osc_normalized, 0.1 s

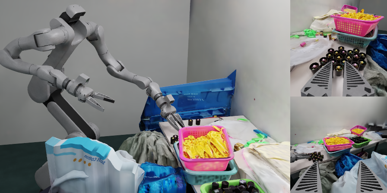R 340 -259 284, 93 1 -36, 1 -100 1, 119. L 664 59 62, 71 -50 -50, -57 -82 1, 33. Camera 1068 -1665 907, -32 88 -34, 94 34 0

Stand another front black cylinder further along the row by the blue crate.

[0.000, 0.000, 0.000, 0.000, 0.000, 0.000, -0.98, 0.009, -0.003, -0.014, 0.000, 0.000, 0.000, 0.43]
